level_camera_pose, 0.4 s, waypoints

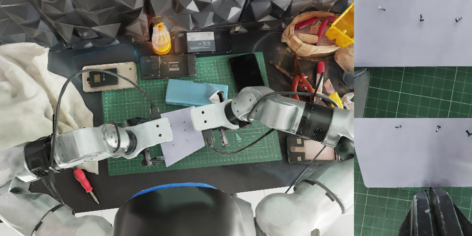R 66 634 118, -49 86 -14, -23 2 97, 0. L -50 633 84, 48 87 12, 27 -2 -96, 76. Camera 685, 0 98 22, 100 0 0
R516658279451586486477502597000 L488658271548587512527498404076

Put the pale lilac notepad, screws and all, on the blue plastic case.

R515658282449585485474502597000 L491657275552585514526500403077
